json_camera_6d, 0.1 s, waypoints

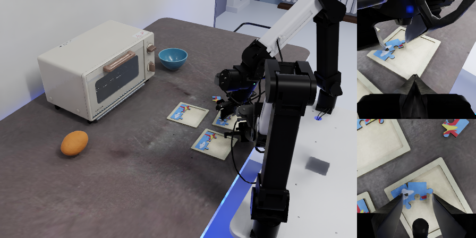R 167 -11 1232, -27 62 73, 79 -29 54, 45. L 213 37 1180, -11 -4 99, 99 -8 11, 0. Camera 758, 0 -80 -61
{"right": {"position": [0.167, -0.011, 1.232], "rotation": [-0.547, -0.728, 0.413, 0.792, -0.289, 0.538], "gripper": 0.045}, "left": {"position": [0.213, 0.037, 1.180], "rotation": [-0.075, -0.996, -0.049, 0.991, -0.080, 0.110], "gripper": 0.000}}

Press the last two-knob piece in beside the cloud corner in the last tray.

{"right": {"position": [0.168, -0.005, 1.234], "rotation": [-0.557, -0.717, 0.419, 0.784, -0.288, 0.549], "gripper": 0.046}, "left": {"position": [0.214, 0.037, 1.180], "rotation": [-0.077, -0.996, -0.044, 0.991, -0.081, 0.106], "gripper": 0.000}}
